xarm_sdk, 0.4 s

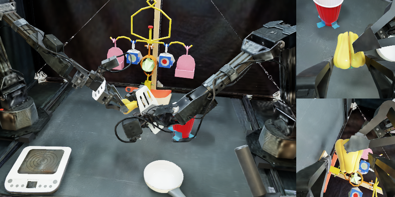R -37 37 169, 63 71 -32, 2 39 92, 62. L -34 61 161, 17 -79 -59, -94 -32 16, 49. Camera -808 -98 618, 88 9 -47, 12 -99 4
right.set_servo_cartesian([-36.6, 37.0, 168.9, 109.0, 13.7, 143.1])
right.set_gripper_position(844)
left.set_servo_cartesian([-34.1, 60.8, 161.2, 165.0, -52.3, -59.3])
left.set_gripper_position(663)

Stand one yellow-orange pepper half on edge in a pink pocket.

right.set_servo_cartesian([-36.8, 37.1, 168.3, 109.1, 13.0, 143.0])
right.set_gripper_position(284)
left.set_servo_cartesian([-34.2, 60.8, 161.3, 164.9, -52.3, -59.2])
left.set_gripper_position(103)
